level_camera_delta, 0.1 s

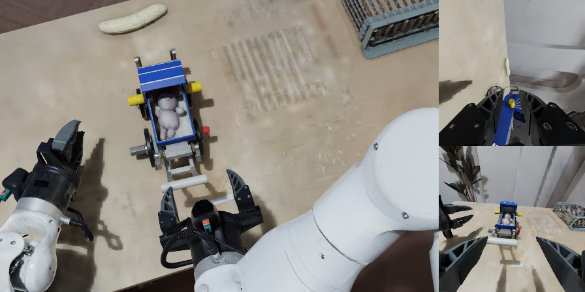R -26 808 242, -21 46 86, 95 -9 28, 88. L -246 884 367, 21 23 95, -6 -97 25, 27. Camera 1003, 0 93 36, 100 0 0

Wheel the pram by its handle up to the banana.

R491506490498502504501 L500500500500500500501
